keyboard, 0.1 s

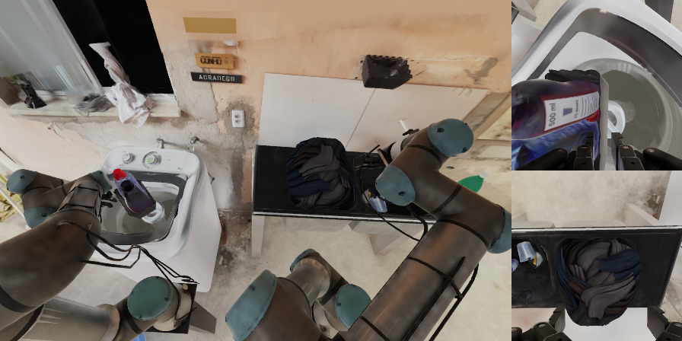R 387 560 465, -1 88 47, -100 -3 5, 88. L -596 819 475, 30 91 30, -64 42 -64, 22. Camera 1078, 1 78 62, 100 -2 0

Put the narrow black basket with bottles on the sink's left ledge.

L> d2 f6 w2 x1
